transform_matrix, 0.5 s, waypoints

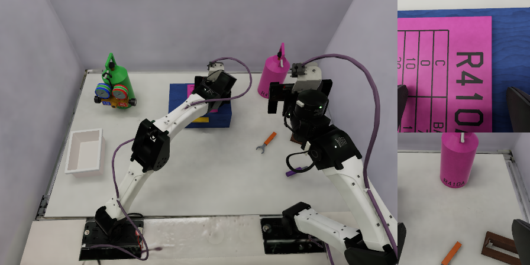R 300 -264 370, 97 -14 -21, -10 -98 16, 92. L 510 -45 125, 82 5 -57, 1 -100 -8, 86. Camera -173 20 939, 52 -1 -85, -2 -100 0
right matrix: 0.232 -0.102 0.967 0.300 0.137 -0.981 -0.137 -0.264 0.963 0.165 -0.213 0.370; gripper: 0.092
left matrix: 0.569 0.009 0.822 0.510 -0.060 -0.997 0.053 -0.045 0.820 -0.079 -0.567 0.125; gripper: 0.086

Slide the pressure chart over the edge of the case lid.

right matrix: 0.232 -0.102 0.967 0.300 0.137 -0.981 -0.137 -0.264 0.963 0.164 -0.213 0.370
left matrix: 0.584 0.001 0.812 0.508 -0.072 -0.996 0.053 -0.003 0.809 -0.089 -0.581 0.111; gripper: 0.085
